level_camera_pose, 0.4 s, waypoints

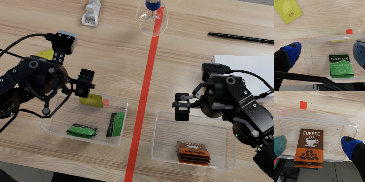R 161 789 193, -1 100 2, 100 1 -5, 85. L -163 767 282, 9 94 32, 96 0 -27, 78. Camera 911, 0 95 31, 100 0 0
R540697298499600502600501495085 L459692321509594532596500473078

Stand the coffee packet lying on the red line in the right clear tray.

R550692303501595531600500496086
